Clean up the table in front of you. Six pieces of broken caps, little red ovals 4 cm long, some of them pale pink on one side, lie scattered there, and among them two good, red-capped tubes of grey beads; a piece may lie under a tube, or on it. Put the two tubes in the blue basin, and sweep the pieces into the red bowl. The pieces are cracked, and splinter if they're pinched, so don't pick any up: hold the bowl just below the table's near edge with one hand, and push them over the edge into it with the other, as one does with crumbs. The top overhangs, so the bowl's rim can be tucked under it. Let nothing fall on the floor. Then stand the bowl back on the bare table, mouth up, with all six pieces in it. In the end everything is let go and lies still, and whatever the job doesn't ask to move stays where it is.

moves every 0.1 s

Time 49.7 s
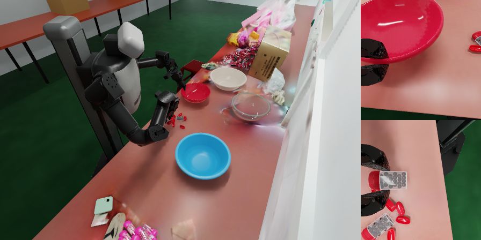C545 R478744491482596519562496578039e461680398 L507740583545586477423551539007e399677580

R527458459e514473462 L439496495
R531459454e513468459 L432500493
R532460452 L432499494500500499494
R532466450 L431499495
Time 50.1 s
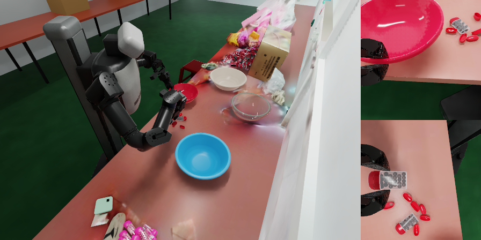C545 R489729473482596519562496578039e464670383 L480740579546586476424552540007e377673570

R533470448 L431499495
R535478445e497468464 L431499495500500501494
R536485443e496468467 L431499494e458469470
R537493440 L431500495e462466469
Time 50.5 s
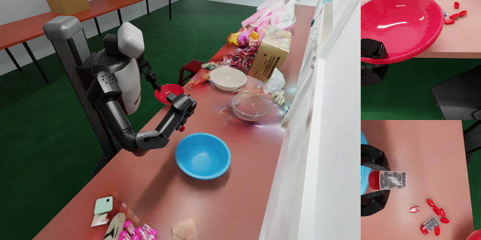C545 R502721451482596520561496579039e463659370 L453740575546586475425552540007e360663556

R536497441 L429500494500500500494
R536499440 L430499494
R536499441 L432498494e472452473
R535502442 L433500494501500500494e471421492
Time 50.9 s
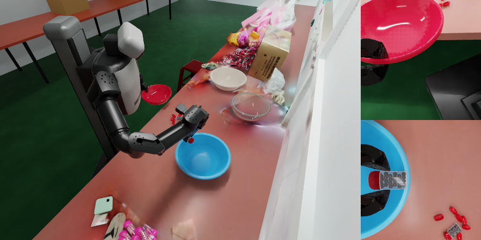C545 R516721428482596519561495579039e461653365 L427740573548585477426553540007e350649544

R534505442 L426502489500502503494
R530519449 L434518482498501503494
R526531457 L447533482e497477498
R516545472e515506518 L466550479e501505505
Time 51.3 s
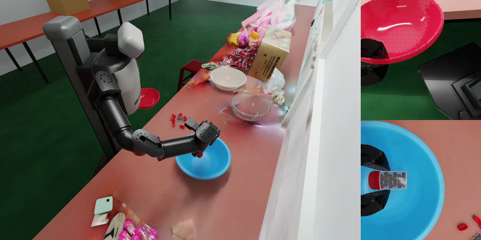C545 R528731410483597520562495578038e465653368 L403750568545586477425551542007e345631543

R510552482e515510522 L479561477
R504550489 L491564477
R502545493 L494563478e511535515
R501531495 L504548477e510525517
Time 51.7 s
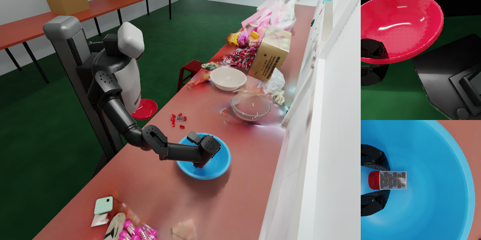C545 R530749406483597520562495578038e470657377 L399774561546586477425551541007e348642546

R500520498 L509535471
R501509499 L521517469
R501502500 L529505470e502503504
L533497470e502497510
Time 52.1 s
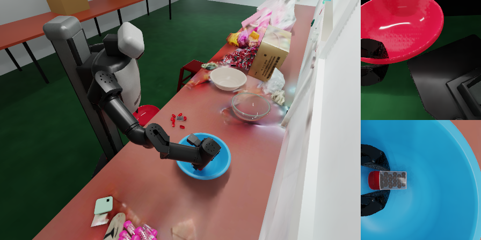C545 R530753405482596519563496578038e472658380 L408780551545586477424551541007e349647547

L529496468
L522497475
L519497483e503500511
L510499491e503498514
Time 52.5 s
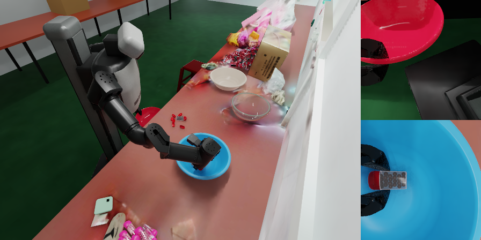C545 R530753405482597519563496578038e472658380 L416779544546586476425551541007e350647549

L502499493
L499500497
hold
hold
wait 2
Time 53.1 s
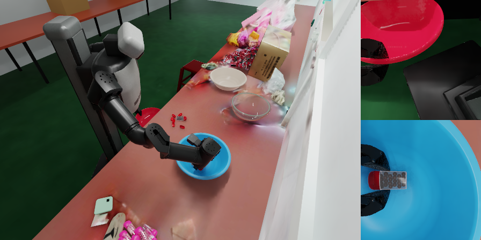C545 R530753405482597519563496578038e472658380 L416780543545586475425551541007e350647551

R500500500500500500518
R500500500500500500518
R500500500500500500515
R500500500500500500507
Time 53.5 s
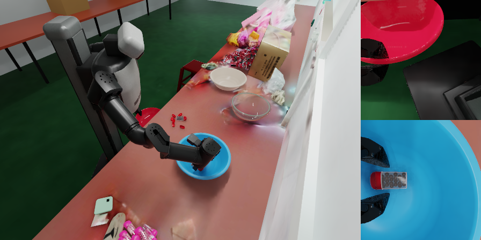C545 R530753405482597519563496578054e472658380 L416779543545586475425552541007e350647551

hold
hold
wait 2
R500490501500499499500
R499480503499498498500
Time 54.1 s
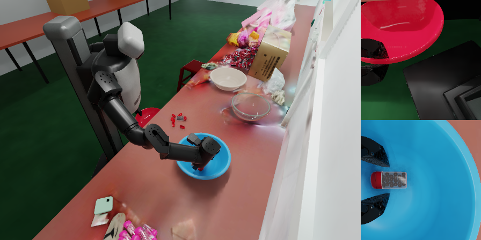C545 R530750406483597519562496578056e471657378 L416779543545586475425552541007e350647551

R499464506499496496500
R498453509500494495500
R497445517500492493500
R496442524499491492500
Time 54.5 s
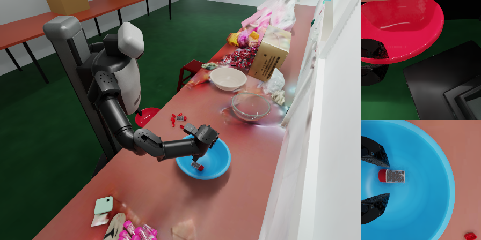C545 R529732410489598517555492583056e465652367 L416779543545586475425552541007e350647551

R492455543498490491500
R489469554497489490500
R483485564497487491500
R483495565497489492500e507516515
